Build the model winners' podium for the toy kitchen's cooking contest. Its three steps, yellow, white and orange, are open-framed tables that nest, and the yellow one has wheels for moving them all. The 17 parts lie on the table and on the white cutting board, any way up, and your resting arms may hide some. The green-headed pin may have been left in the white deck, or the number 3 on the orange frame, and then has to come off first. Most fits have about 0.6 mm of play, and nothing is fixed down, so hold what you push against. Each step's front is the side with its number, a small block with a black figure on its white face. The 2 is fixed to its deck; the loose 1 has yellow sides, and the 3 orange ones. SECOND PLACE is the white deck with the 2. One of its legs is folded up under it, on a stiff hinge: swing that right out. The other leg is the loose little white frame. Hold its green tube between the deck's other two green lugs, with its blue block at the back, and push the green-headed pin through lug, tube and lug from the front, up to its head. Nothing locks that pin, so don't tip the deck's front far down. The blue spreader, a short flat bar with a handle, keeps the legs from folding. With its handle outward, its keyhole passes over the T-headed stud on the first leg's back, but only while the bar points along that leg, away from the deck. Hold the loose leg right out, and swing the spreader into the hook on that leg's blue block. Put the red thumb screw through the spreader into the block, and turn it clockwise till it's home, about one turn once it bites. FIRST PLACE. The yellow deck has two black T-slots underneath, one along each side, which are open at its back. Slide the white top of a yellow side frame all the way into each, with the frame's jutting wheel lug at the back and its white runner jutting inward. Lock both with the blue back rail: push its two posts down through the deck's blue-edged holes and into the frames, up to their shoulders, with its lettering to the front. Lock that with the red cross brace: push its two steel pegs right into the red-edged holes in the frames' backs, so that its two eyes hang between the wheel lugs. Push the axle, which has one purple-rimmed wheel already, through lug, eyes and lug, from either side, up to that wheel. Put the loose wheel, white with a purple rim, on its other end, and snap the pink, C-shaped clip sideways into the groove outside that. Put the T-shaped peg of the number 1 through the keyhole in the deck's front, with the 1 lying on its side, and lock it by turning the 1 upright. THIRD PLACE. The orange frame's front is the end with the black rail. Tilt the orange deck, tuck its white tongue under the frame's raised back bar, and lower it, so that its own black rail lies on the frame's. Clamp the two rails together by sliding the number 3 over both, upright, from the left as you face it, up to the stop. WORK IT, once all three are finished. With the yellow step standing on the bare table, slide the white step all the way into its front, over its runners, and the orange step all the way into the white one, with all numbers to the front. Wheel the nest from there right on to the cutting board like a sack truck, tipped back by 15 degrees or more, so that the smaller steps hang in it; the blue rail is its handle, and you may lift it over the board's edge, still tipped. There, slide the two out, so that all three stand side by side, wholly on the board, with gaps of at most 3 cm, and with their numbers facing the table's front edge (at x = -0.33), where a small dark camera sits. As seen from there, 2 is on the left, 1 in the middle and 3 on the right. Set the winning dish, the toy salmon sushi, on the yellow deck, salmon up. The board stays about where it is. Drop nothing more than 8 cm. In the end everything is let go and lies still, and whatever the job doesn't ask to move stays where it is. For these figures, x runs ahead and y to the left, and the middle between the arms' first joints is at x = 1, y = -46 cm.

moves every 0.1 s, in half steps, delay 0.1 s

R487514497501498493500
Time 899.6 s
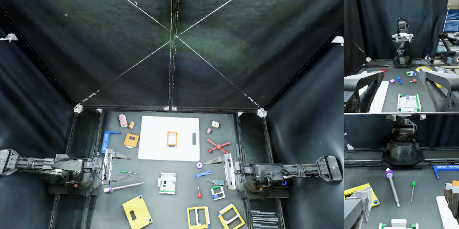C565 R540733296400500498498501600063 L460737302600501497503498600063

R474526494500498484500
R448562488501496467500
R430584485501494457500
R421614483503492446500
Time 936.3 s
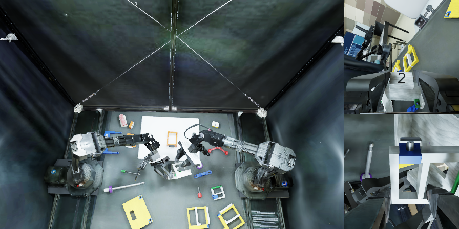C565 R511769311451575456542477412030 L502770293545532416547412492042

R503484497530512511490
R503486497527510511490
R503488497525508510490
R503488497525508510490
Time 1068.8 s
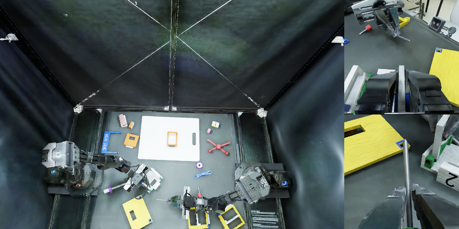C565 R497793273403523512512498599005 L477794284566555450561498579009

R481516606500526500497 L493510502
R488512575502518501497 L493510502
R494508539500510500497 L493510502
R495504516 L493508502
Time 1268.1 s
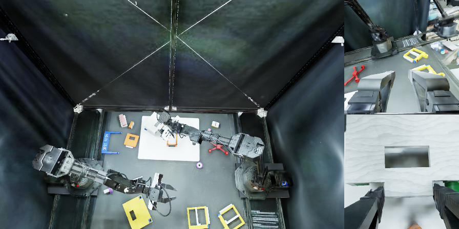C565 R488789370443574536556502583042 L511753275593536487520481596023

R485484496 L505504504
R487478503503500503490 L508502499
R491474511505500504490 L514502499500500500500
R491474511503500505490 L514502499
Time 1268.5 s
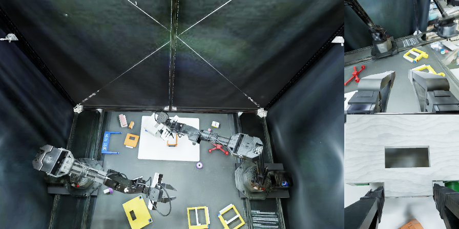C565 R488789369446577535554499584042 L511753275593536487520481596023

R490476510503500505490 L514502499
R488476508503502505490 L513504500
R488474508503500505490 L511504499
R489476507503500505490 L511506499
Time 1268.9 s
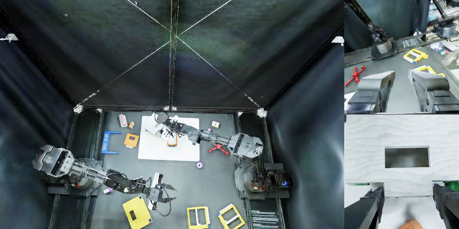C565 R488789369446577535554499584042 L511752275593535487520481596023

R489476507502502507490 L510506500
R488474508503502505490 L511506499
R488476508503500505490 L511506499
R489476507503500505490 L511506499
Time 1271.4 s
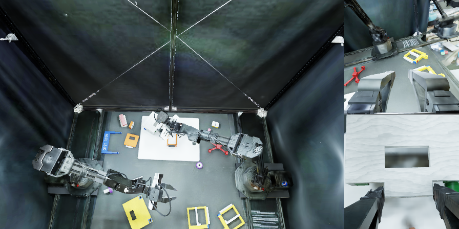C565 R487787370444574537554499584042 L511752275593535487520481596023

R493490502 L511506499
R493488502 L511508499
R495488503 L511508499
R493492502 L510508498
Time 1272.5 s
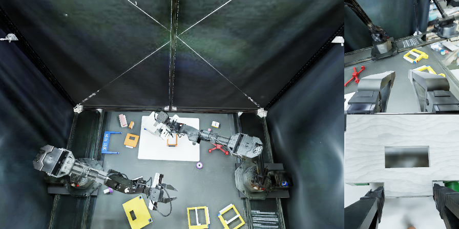C565 R487788370444574537555499584042 L512753275593535487520481596023

R492490504 L506504499
R492488501 L507504501
R493488502 L506506499
R492490501 L506504499
R495490503 L506506502
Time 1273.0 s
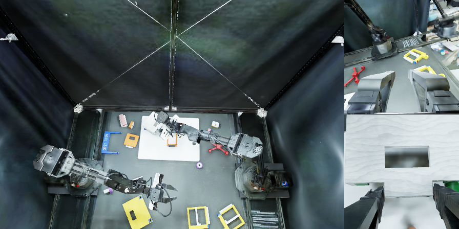C565 R487788370444574537555499584042 L512753275593535487520481596023

R493488502 L507504501
R493488502 L506504499
R493490502 L506506499
R490488502 L507504501
R493490502 L507504501
R493488502 L507504501
R493490502 L507504501
R493490502 L506506499
R492496501 L506506499
R492502501 L507504501
R492508501 L506504499
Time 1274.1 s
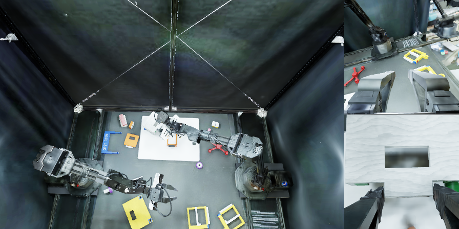C565 R487788371444574538555499584042 L512753275593535487520481596023

R496512502 L506504499
R496512499 L506504499
R499514502 L507504501
R497504500 L507506501
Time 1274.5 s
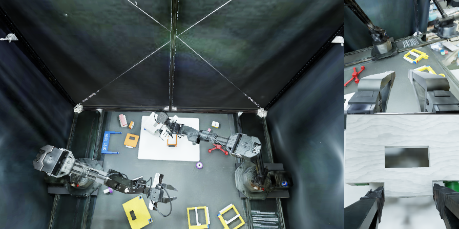C565 R486790371444574538555499584042 L512753275593535487520481596023

L506504499
R496496499 L504502501
R494490501 L504504501
R494490501 L506502502
R494492501 L504502501
R496492502 L504502501
R496492502 L504504501
R496492502 L504502498
R494492501 L504502501
R494492501 L504502501
R494492501 L504502501
R494490501 L504502501
R496492502 L504502501
R493490502 L504502501
R494492501 L503502500
R496492502
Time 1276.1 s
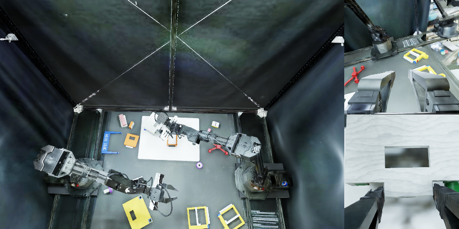C565 R487791371444574538555499584042 L512753275593535487520481596023

R493490502
R496492502
R494492501
R496492502
R494492501
R493490502
R494492501
R494492501
R496492502
R492486507500500503514 L506500492
R490480510502500504509 L510504485
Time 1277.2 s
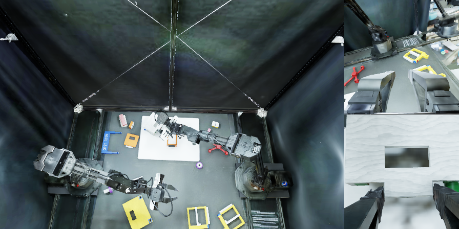C565 R487791371444574538555499584042 L513753275593536488520481596023

R489480507502500504507 L509502486
R492484507 L503500490
R497484503 L500498490
R506482499 L499498492
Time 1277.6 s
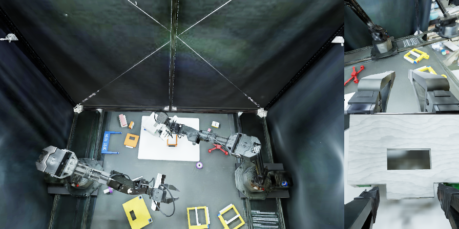C565 R486790371444574537554499584051 L514754275593536488519482596023

R507470488500498503500 L491500508503504503510
R512460476 L484504526503504505511
R525444466500498500500 L472510563509506515506
R534430455500496497500 L464512592512506520500
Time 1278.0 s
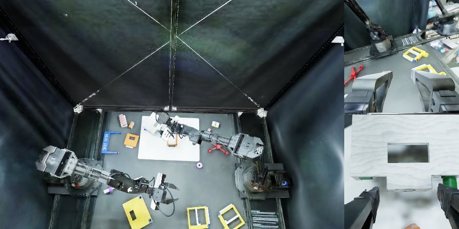C565 R488788369443574537554499584051 L513755276591539487522480595032

R549418434498492493500 L448522615514506530500
R558410419498490490500 L435530625515504535500
R570406407497490487500 L418534629520502539500
R578408404496488486500 L409538625518498541500
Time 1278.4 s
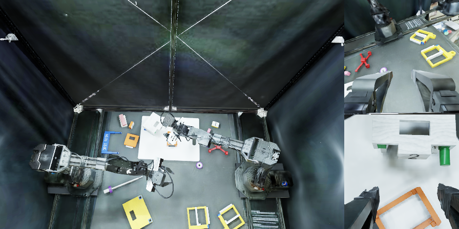C565 R498774359445577534551498586051 L506759296583555488529477593033

R585422404494486485500 L406540617516496541500
R586430410494488485500 L402546614514492543500
R570450426494490488500 L414558616512490543500
R555466442495492491500 L427562616510490544500
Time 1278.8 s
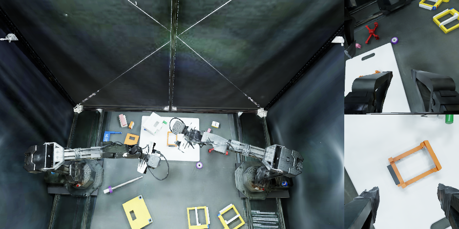C565 R512760343450582528545497589051 L491766318567575497531475592033

R532486464498494493500 L431574614508490545500
R515494481 L433578611505490545500
R505502491 L423578608500488544500
R501504493 L416576604499488543500
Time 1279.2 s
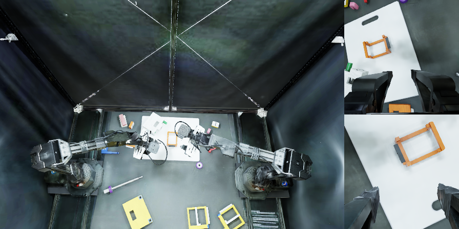C565 R517757338451583526542497590051 L480777336547588504531479593033

R501504496 L405572598496488543500
R498504496 L402568593493488543500
R498504496 L402562580492490542500
R498504496 L405554570491490536500
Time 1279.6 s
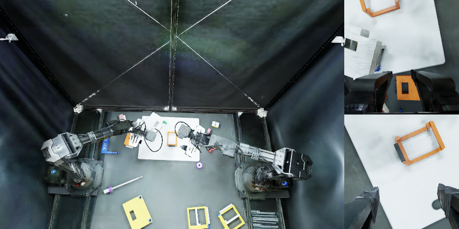C565 R517757338451583526542497591051 L462791356518598505527490596033

R498504496 L427538546493494528500
R500504497 L446526531495496519500
R498504496 L473514511497500510500
R498504496 L490506502
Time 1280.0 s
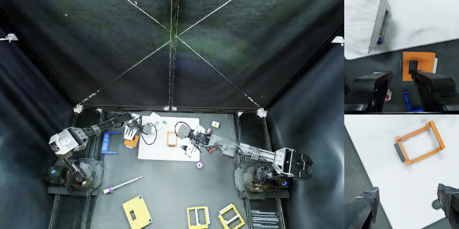C565 R517757338451583526542497591051 L449798365502600502523498597033

R499504502 L494500495
R498508506500502497500 L493498489
R498510506 L494498488
R498510506 L493498489
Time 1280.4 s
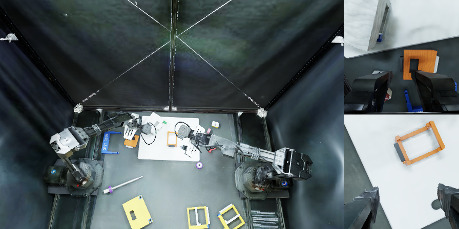C565 R517757338451583526542496591051 L449799365501600501523498597033

R497506503 L493498489
R497504503 L493498489
R499506502 L495498491
R497506503 L495498491
R499504504 L496498492
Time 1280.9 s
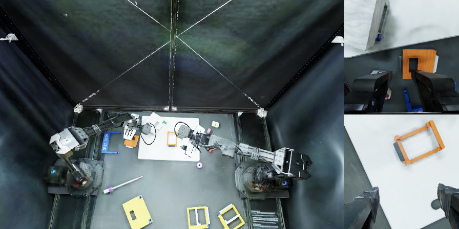C565 R517757338452584526542496591051 L448799365501600501524499597033

R497504503 L496498492
R497504503 L498496493
R497504503 L498496493
R497504503 L498496493
R497504503 L497496495
R497506503 L499496494
R497504503 L498498493
L498500493
L499500494
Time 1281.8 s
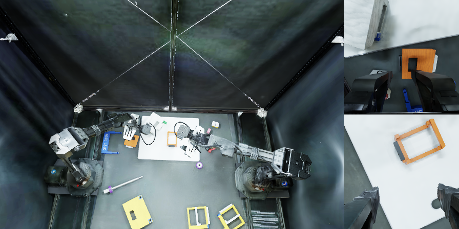C565 R517758338452584526542496591051 L448799365501600501524499597033

L499498494
L501498496
R497496503 L501498496
R499496502 L501496496
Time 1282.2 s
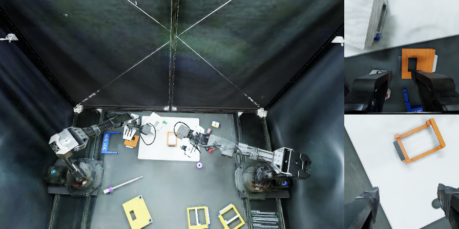C565 R517758338453584526542496591051 L448799365501600501524499597033

L500498497
L501498496
L498500493498500499500
L495504491500498500500
L495524491
L495544491499500502500
L498550493
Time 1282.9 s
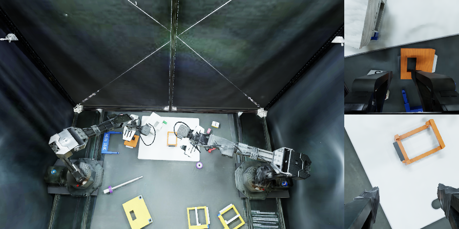C565 R517758338452584526542496590051 L447800364501600501523499597033

L496552492
L496542492
L496536492
L496526492
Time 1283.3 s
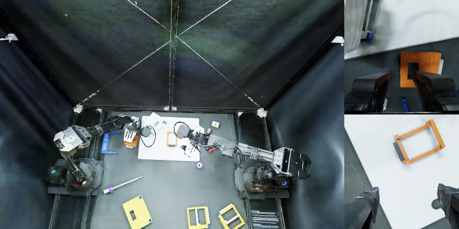C565 R517758338452584526542496590051 L447807364501600501524498597033

L496520492
L495514493497500503467
L495512493497500503467
L496510492496500502480
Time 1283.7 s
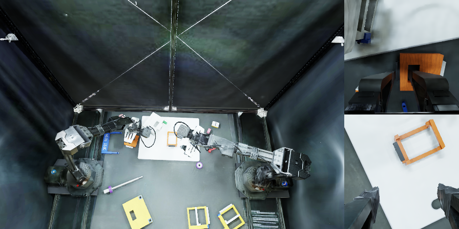C565 R517758338452584526542496590051 L447809364501600501524499597022

L496508492496500502480
L495510493497500503480
L497510495
L495508493
L498508493
L495510493
L499506494
L501502496498500499490
L501502496
L500504497
L500504497
hold
L500502497
L498504496
L498504496
L500504497
L500502497
L500504497
L500504497
L500504497
hold
L501504496
hold
L501504496
L501504496
L500504497
L500504497
L500502497
R514496489498496499500 L507488498
R529492474498492496500 L512474502503500500490
R555480454495490493500 L518456499504504498490
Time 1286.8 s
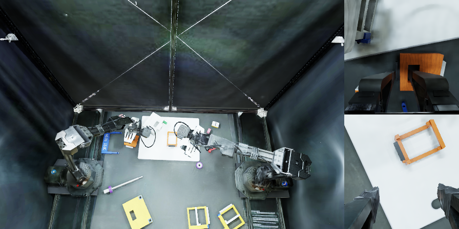C565 R518757337452584526541496591051 L447809364501600500524499597022

R576478438493488489500 L525442497503506497490
R600476421493484487500 L547426489503514497490
R613478411493482484500 L566420482503522497490
R623484409491480482500 L592420466503532497490
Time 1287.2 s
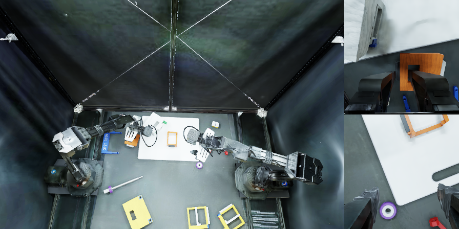C565 R531752328455587520536497593051 L451801363500600501527499596022

R626490411489478481500 L607424453501538498490
R628500418489478481500 L615426441500542500490
R625504421489478481500 L614430433500544500490
R606510436491482482500 L610452422498542499490
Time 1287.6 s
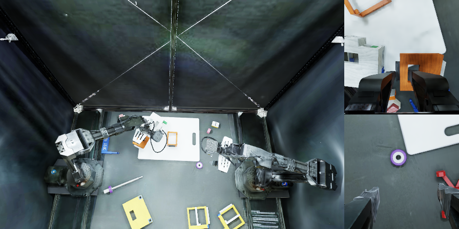C565 R553747314460591512525499597051 L469788356501600501548499588022

R584514450494484485500 L606474416500542497490
R552516468496488489500 L601512410500540497490
R529518480498492490500 L598534404501540498490
R511516486496494492500 L592552399501540498490
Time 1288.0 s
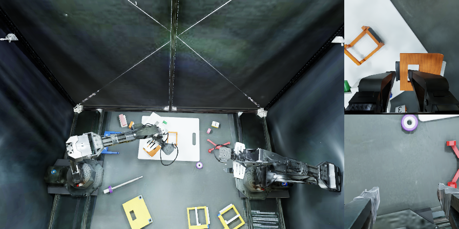C565 R566747307463593507518500598051 L486787341501600500568499574022

R506516489496496492500 L587558396500540497490
R503514493498498493500 L575558398500536497490
R503514493498498493500 L564552405500532497490
R502514494498496493500 L546536427500524497490
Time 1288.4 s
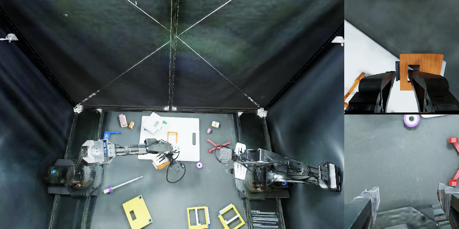C565 R566747307464593506517500599051 L498797326501600499581500559022

R502514494498498496500 L534522445500516497490
R502514494 L523506472501508496490
R501514496498498493500 L514496489
R500516497498498493500 L507492498
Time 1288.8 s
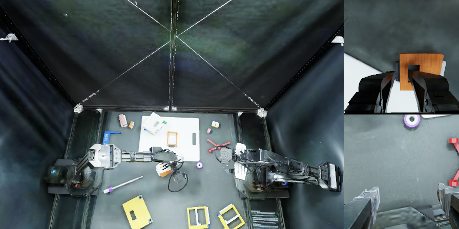C565 R567747307463593506517500599051 L503803317501600499587500550022

R500518500499500492500 L499494504502500501490
R498516499499500492500 L500494503
R498516499498500493500 L500494500
R500516497498500493500 L503494500
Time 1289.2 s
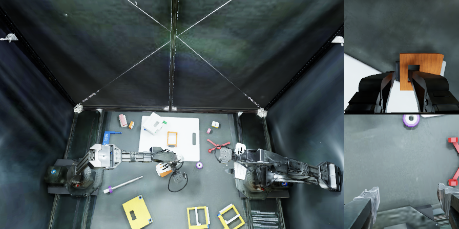C565 R567747307464593506517500599051 L503803317500600499587500550022

R500514497498498493500 L504492501
R500514497498498493500 L504492498
R500514497498498493500 L504492498
R500514497498500493500 L503492500
R500514497498500493500 L504492501
R500514497498498493500 L504492498
R500514497498498493500 L504490501
R500514497498500493500 L504492498
R500512497498500493500 L506492499
R500514497498498493500 L504492501
R500514497498498493500 L504494501
R500512497 L506496502501500496490
R500512497498500493500 L505498504
R500512497 L503512503
R500512497 L497524503
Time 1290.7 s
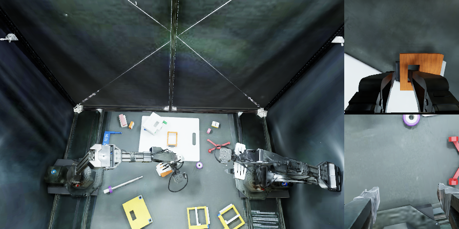C565 R567748307465593506517500599051 L504804317501600499587499550022

R500512497 L497528503
R500512497 L497524503
R500512497 L497514503
R500512497 L496510502
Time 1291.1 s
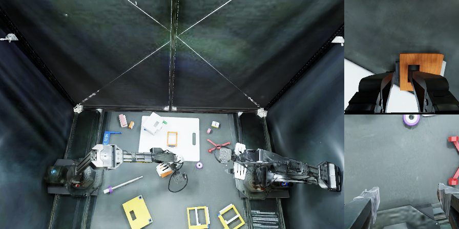C565 R567748307465594506517500599051 L504808317502600499587499550022

R498510499 L497504503
R500510497 L497502503
R500508497 L499498502
R500510497 L502496501
R500510497 L502496501
R500510497
R500510497
R500510497 L502496501
R500508497 L502496501
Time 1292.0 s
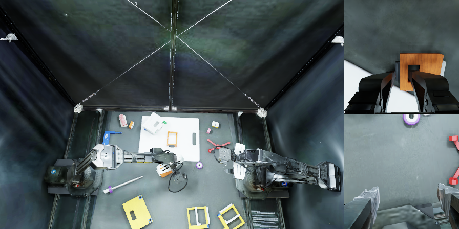C565 R567748307466594506517500599051 L504809317502600499587499550022

R500510497 L503496500
R500508497
R500510497
R500508497 L503496500
R500510497 L504496501
R500508497 L503496500
R500508497
R500508497
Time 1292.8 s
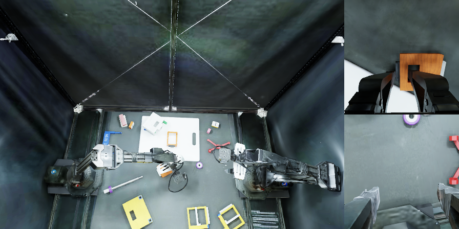C565 R567748307466594506517500599051 L504808317502600499587499550022

R501510498
R500508497
R500508497
R500508497
R500518500498500493500 L496504499500498500514
R499526502498500490500 L492508501500498500513
R500524500498500490500 L493506499500498500511
R500518500498500493500 L491506498
R503514500 L504484501500498497500
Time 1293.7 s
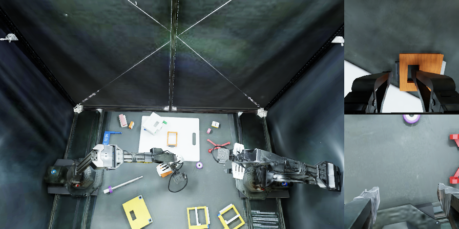C565 R566749307467594506517500599051 L504809317502600499587499550033

R503514497 L514468501501498493500
R501512498 L512454502501498493500
R501514498 L512442502501498493500
R501514498 L488428498500492497500
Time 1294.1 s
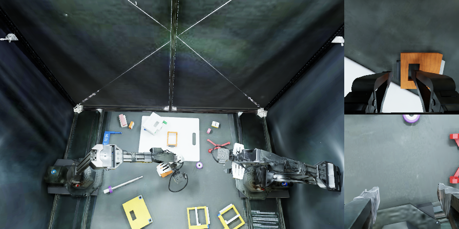C565 R566750307468594506517500599051 L504807317503600500586498550033

R501514498 L468418498498486499500
R503512500 L448394494499474494500
R503512500 L437382492499464492500
R501510498 L422374485497458487500
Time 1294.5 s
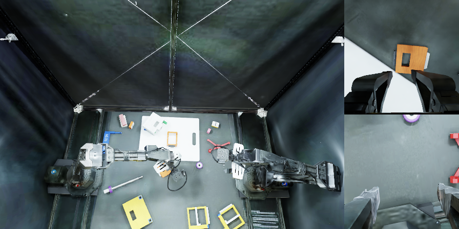C565 R566750307468595505517500599051 L501794317504600500582497557033

R501508498 L411376479496456486500
R496500499500500500500 L397386481496452486500
R490494500499502502500 L391394482494450485500
R468496502497508497483 L381408478493450487500
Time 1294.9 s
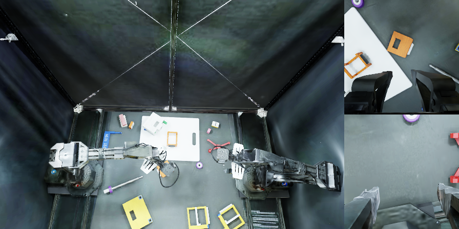C565 R566750307468595505517500598051 L484770315514599501558491581033

R445498504494514495483 L376420479492450488500
R409510511490526490491 L387440481492458488500
R382520515487536487500 L402456485492462491500
R365538517487540484500 L433480487494476495500
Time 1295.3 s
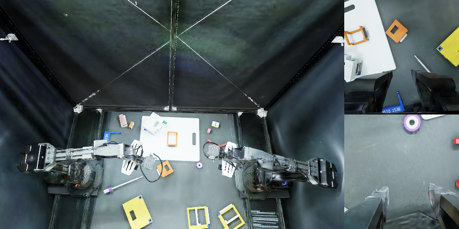C565 R556751309474596504531504595034 L464754312524597502530491595033

R361548519489542486500 L461496491497486500500
R365562517490540487500 L482508493497494503500
R369572515492540488500 L494512495
R379586513493538487500 L498512496
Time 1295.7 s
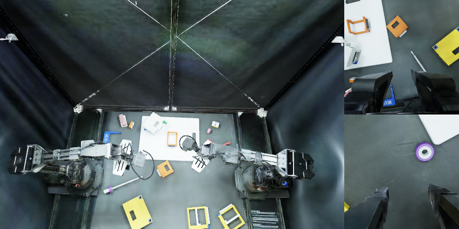C565 R532762314485599502556506582034 L457751312526596502521492598033

R387594512496538486500 L498514496
R397602509497536487500 L498514496
R404608507498536490500 L501512496
R418604506498532490500 L501512496
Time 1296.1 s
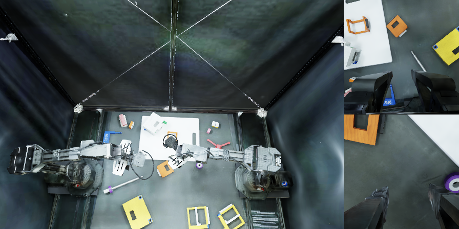C565 R515779317495600501574503567034 L457751311526596502521492598033

R428596503499528492500 L500512497
R450568501501520496500 L501512496
R461542497501512498500 L503512497
R478510495 L501512496
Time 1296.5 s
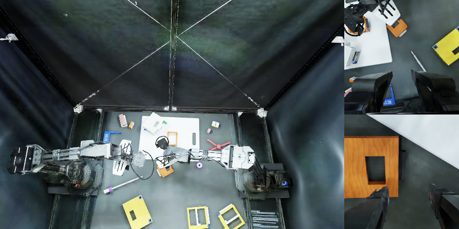C565 R504799319503600500586497552034 L457751311526596502520492598033

R487494494 L501512496
R494478495 L504512501
R497474495 L509510505
R497474495 L509510505
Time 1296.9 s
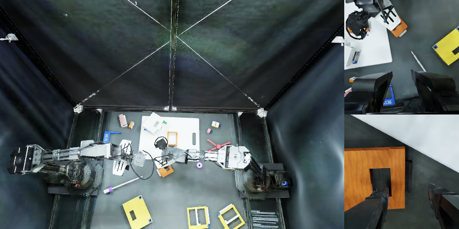C565 R502803319505600500587496549034 L457751311526596502520493598033

R497476495 L509510502
R497474495 L506508502
R497476495 L506506502
R495476496 L509506502
R497476495 L506508502
R495474493 L509508502
R497474495 L506508502
R497476495 L506508502
R497474495 L507508501
R497476495 L509506502
R497474495 L507508501
R497474495 L506508502
R495476496 L509506502
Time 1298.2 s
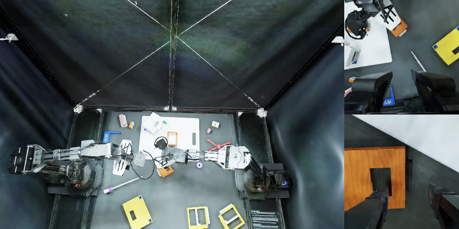C565 R502803319505600500587496550034 L457751312526597502521493598033

R497478495 L507506501
R497478495 L506508502
R498478496 L507508501
R498478496 L507508501
R497480495 L507508501
R497480497 L506508502
R498480496 L506508502
R497478497 L506504502
R497478495 L507504501
